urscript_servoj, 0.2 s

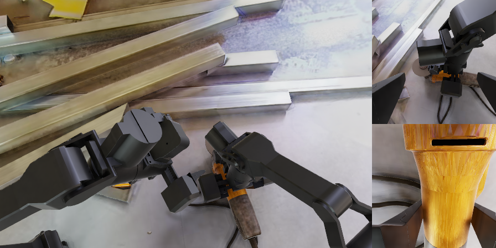R joints -8 100 65 -57 -1 21, 212 -110 41, -4 -2 -100, 38 -93 0, 47. L joints 1 70 75 -43 1 0, 203 16 292, 43 -65 -63, -83 -56 1, 86. Camera -12 10 865, 43 2 -90, 10 -99 2
servoj([-0.1390, 1.7532, 1.1328, -0.9911, -0.0125, 0.3626]) # right
rq_move(116) # right
servoj([0.0200, 1.2231, 1.3046, -0.7565, 0.0149, 0.0042]) # left
rq_move(0) # left

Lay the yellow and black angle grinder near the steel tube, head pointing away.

servoj([-0.1346, 1.7550, 1.1348, -0.9828, -0.0058, 0.3669]) # right
rq_move(244) # right
